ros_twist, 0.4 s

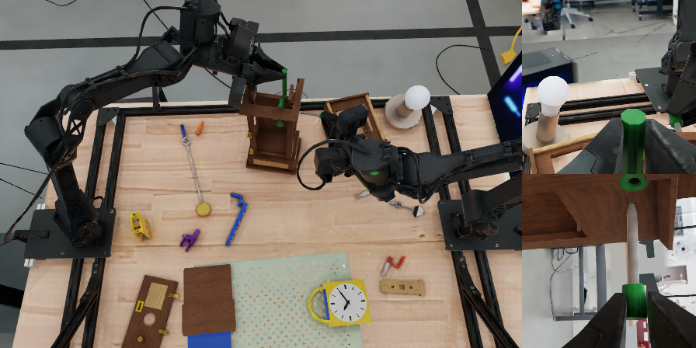R 173 -115 262, 87 47 -16, 20 -5 98, 9. L 244 -19 328, -18 -96 -21, -98 19 0, 9. Camera -287 1 1009, 41 3 -91, -1 -100 -4

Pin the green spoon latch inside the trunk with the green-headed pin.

right_twist: {linear: {x: 0.006, y: 0.032, z: 0.003}, angular: {x: 0.00, y: 0.02, z: 0.00}}
right_gripper: {position: 0.002}
left_twist: {linear: {x: 0.000, y: 0.000, z: 0.000}, angular: {x: 0.00, y: 0.00, z: 0.00}}
left_gripper: {position: 0.000}
